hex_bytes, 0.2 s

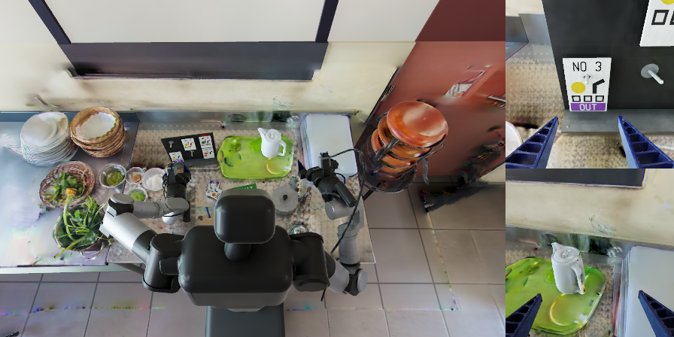R 262 1039 603, -30 26 92, 95 0 32, 103. L -354 1243 665, -16 27 95, 99 0 17, 66. Camera 1309, 1 88 47, 100 -2 0

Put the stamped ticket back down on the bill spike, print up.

8008008008008008000007BC7FC8448008008005C6
